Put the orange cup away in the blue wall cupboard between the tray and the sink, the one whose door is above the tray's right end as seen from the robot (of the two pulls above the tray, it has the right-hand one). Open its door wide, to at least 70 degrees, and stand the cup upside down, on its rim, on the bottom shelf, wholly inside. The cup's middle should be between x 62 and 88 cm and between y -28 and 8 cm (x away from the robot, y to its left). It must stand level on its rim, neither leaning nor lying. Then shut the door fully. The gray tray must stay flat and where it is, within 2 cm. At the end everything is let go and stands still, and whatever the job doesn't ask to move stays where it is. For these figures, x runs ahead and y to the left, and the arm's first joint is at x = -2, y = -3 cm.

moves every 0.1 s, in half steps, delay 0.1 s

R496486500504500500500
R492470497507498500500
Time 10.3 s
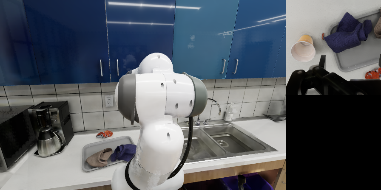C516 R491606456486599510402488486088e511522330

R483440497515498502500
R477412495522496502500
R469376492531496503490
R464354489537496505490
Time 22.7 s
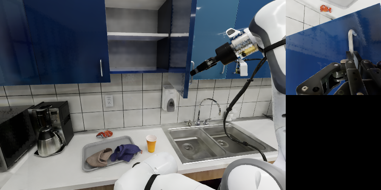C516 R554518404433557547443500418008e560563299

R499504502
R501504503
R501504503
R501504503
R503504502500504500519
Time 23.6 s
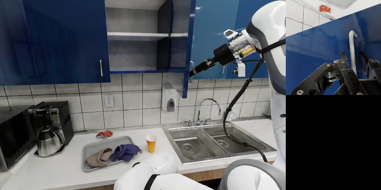C516 R553519404433557547443499418026e560563298

R507496497
R507496497
R506496499
R504496498
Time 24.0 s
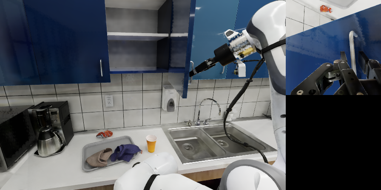C516 R553519404433557547442500419026e559563298

R504498498
R504498498
R514488490
R523478482
R539470456500504500500
R551466435498506499500
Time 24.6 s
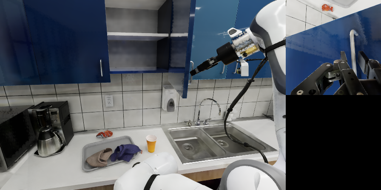C516 R556517403433556549441501419026e559563298

R547472411498514496500
R537480396499518494500
R504492393498522492500
R475504394501522491500
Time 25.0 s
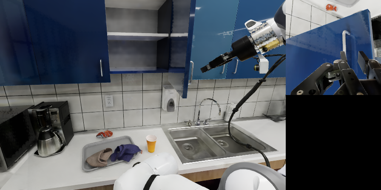C516 R563513392437555555435502424026e557564295

R428514407498516492500
R390526419495508492500
R350530434491498499500
R324530445488488504500
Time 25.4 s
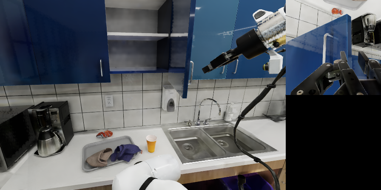C516 R556512378445557561428505430026e549567285

R310530456483480508500
R306530463480476509500
R304528469476472511500e462510474
R304528469475470510500e465502480
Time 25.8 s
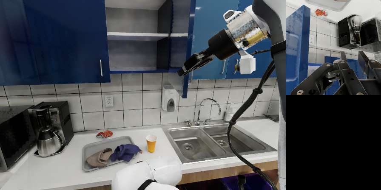C516 R530514371439560552434498425026e542570279

R306530474472468511500
R308532478470468510500
R311534489466468509500
R311534499464468508500
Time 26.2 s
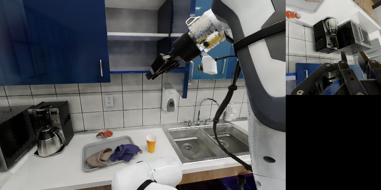C516 R502517367430563533448486416026e539569278

R313538515461468506500
R314542524459466505500
R322554541456468503509
R331564554451468502509
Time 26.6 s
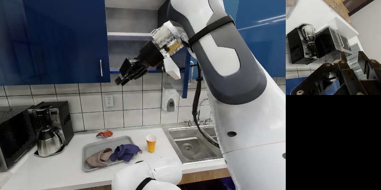C516 R476523368425565510462470412028e537563281

R353578575450472501513
R371588591448474500506
R400598610449478498510
R421606621449482498505
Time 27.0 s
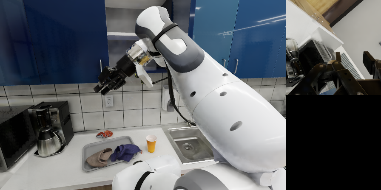C516 R455535378426566485472450418043e537550291

R451612630449486498511
R469614634449492498506
R491616634449496498510
R503616634450498497505
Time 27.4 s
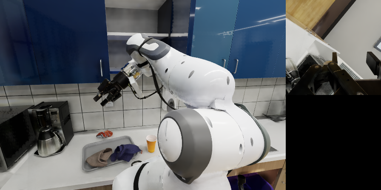C516 R449553396430562465474432432054e533534309

R519614630449502494509
R530610628449504491505
R547610620446504487508
R559612616445506486505
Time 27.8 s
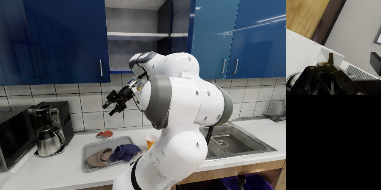C516 R452572415431555454468419451065e525525331

R571614609442508483509
R579618604441510481505
R591618595437512479508
R600618589437514477505
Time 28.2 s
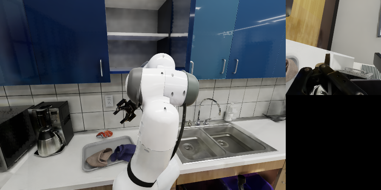C516 R463590429432548444456413477074e513522355

R611618579433518474510
R617616574433520472506
R624612566431524471509
R629608562430526468505
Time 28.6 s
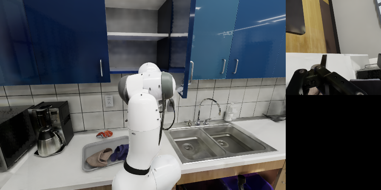C516 R480610438433541438443418508085e503529380

R633602558429530467500
R637598556429534467500
R640594555430538468500
R643592558430542468500
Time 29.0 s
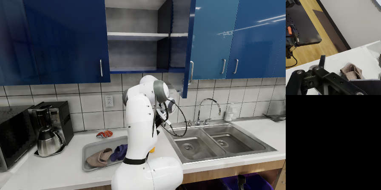C516 R499627445430533437433438542088e504544402

R646584564433548472500
R649578571434554473500
R647568581440562479500
R646560590445570482500
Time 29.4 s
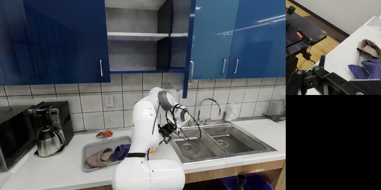C516 R520641453419527448441467574088e515562414

R634548599453576489500
R622538603459578490500
R598534600467572496500
R578536597474568496500
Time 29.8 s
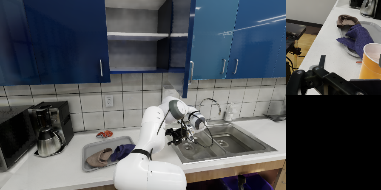C516 R539650467406525477474489596088e530574417

R549544583482556495500
R528550572486548496500
R507550549491534499500
R497544531493524503500
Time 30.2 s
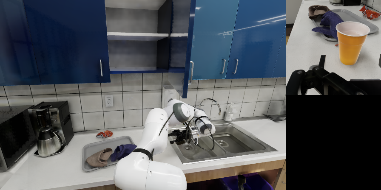C516 R547657478404528501500498600088e536578416

R494530517495516504500
R497516512495512504500
R502504508498510503500
R505498508498510503500
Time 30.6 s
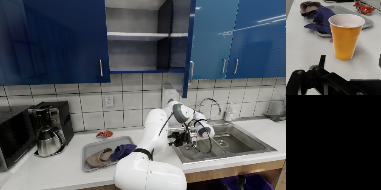C516 R546662480404528505505499600088e535579417

R505496508498510503500
R505496508498510503500
R504496505499508502500
R503496502
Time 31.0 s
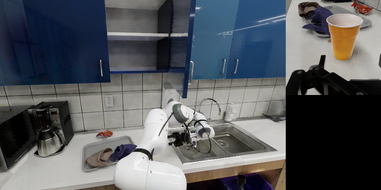C516 R546662481404528507507500600088e535579417

R503494502
R502492501
R502492501
R500492500
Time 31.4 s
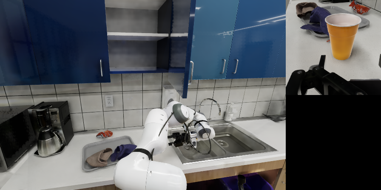C516 R547662481404527509509500600088e535579417

R500496500
hold
hold
hold
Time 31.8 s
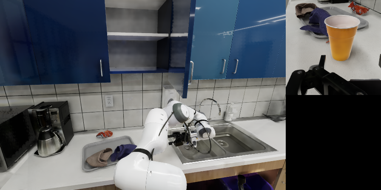C516 R547661482404527509510500600088e535578417

hold
R477514502498496499500
R455526507499494497500
R433538509499492497500
R416546509499490494500
R409548506499490494500
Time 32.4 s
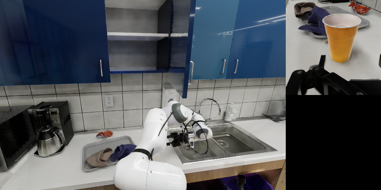C516 R541664483404527508508501600088e533578418

R406546502502492494500
R411542498503494495500
R421534495505496496500
R438524494
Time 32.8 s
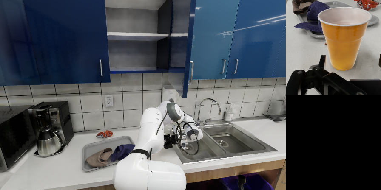C516 R527672485404529503504503600088e525578420

R450516492
R462512493506502499500
R468508494507502500500
R473508495507502500500
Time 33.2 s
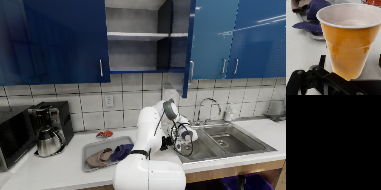C516 R519675484405530502503503600088e520576421

R476506497507502500500
R479506496506500499500
R481506497506500499500
R482506498506500499500
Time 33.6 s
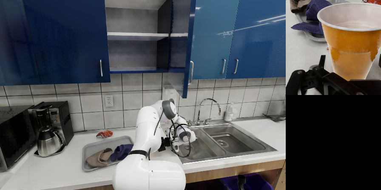C516 R515676483405530503504503600088e518575421

R481506500507500500500
R487504499507500500500
R493502500508500498500
R498500499507500497500
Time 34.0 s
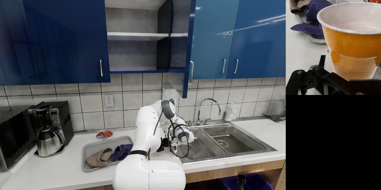C516 R512677483404529502503503600088e517575421

R502500501507502497500
R502500501506502499500
R502500501506500499500
hold
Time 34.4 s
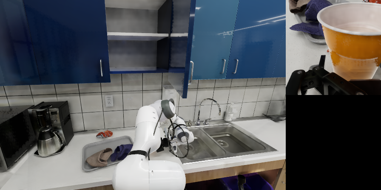C516 R512677483405530503504502600088e517574420

hold
hold
hold
hold
